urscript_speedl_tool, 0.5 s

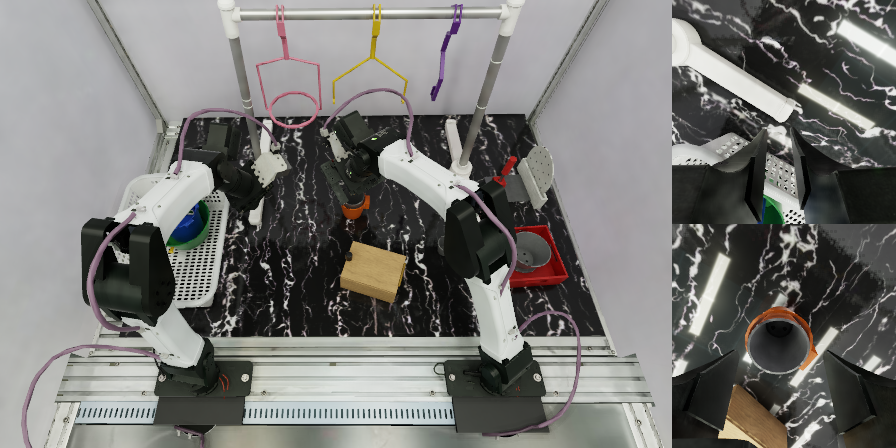R 28 757 540, -24 89 39, 83 -2 56, 81. L -215 743 507, 34 87 35, 51 14 -85, 20. Camera 850, -2 86 51, 100 2 0

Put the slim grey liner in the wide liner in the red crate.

speedl(in_tool([-0.012, -0.001, 0.022, -0.01, 0.00, 0.00]), a=5) # right
rq_move(13) # right
speedl(in_tool([0.000, 0.000, 0.000, 0.00, 0.00, 0.00]), a=5) # left
rq_move(195) # left
